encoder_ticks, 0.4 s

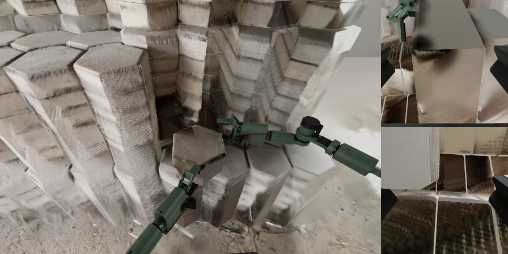R joints 135 -51 -132 -74 -25 -42 -5, 655 -138 668, 25 97 0, -3 1 100, 75. L joints 90 104 -31 -97 73 41 21, 457 -45 633, 81 -57 -12, -10 6 -99, 75. Torso joints 281. Base. Head -4 42. Camera 103 -7 1172, 75 -4 -66, -5 -100 0
3583,1464,547,1208,1759,1569,1990,75,3070,3230,1700,948,2879,2510,2288,75,281,0,0,2048,2002,2526

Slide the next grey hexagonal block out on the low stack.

3602,1443,542,1261,1762,1522,1994,75,3070,3230,1700,948,2879,2510,2288,75,281,0,0,2047,2004,2525
